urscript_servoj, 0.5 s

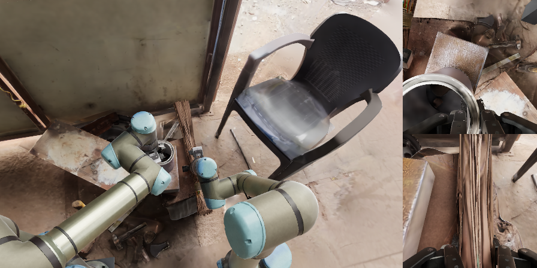R joints 103 -75 139 -176 -93 188, 432 -115 26, 38 3 -92, 8 -100 0, 42. L joints 43 -87 111 -114 -90 -64, 427 82 176, 0 0 -100, -31 95 0, 15. Camera 4 19 1188, 45 -14 -88, -13 -99 9
servoj([1.8041, -1.3163, 2.4275, -3.0759, -1.6232, 3.2879]) # right
rq_move(131) # right
servoj([0.7539, -1.5234, 1.9325, -1.9938, -1.5707, -1.1195]) # left
rq_move(211) # left

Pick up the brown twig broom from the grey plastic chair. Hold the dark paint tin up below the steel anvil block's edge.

servoj([1.8080, -1.2975, 2.4319, -3.1053, -1.6269, 3.2903]) # right
rq_move(39) # right
servoj([0.7531, -1.5178, 1.9416, -2.0080, -1.5706, -1.1257]) # left
rq_move(110) # left
